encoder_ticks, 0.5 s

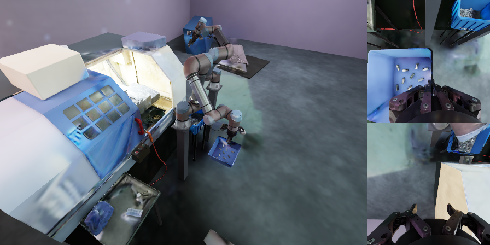R joints 45 -126 111 -95 -70 -42, 378 -444 418, 47 1 -88, -2 100 0, 88. L joints 246 -83 125 -131 -86 -21, -459 428 65, -1 -6 -100, -5 -100 6, 4. Camera -584 1388 1117, 36 -64 -68, -87 -50 0
2562,617,3310,970,1249,1570,88,4845,1102,3475,560,1064,1809,4

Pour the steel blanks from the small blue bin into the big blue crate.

2562,617,3310,970,1249,1570,88,5124,1103,3507,549,1126,1813,0
